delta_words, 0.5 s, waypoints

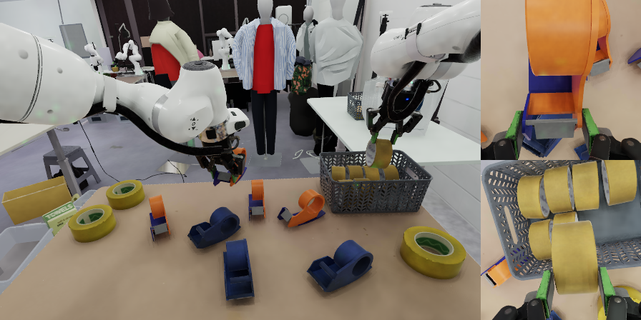R 401 324 721, -6 98 20, 98 9 -15, 45. L -73 392 671, 6 95 29, 94 5 -35, 54. Camera 569, -3 45 89, 100 7 0

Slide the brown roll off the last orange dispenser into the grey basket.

R right 27 down 97 away 1 tipaway 4 ccw 4 tipright 6 close 40 L left 89 down 78 away 54 tipaway 1 ccw 32 tipright 3 close 41
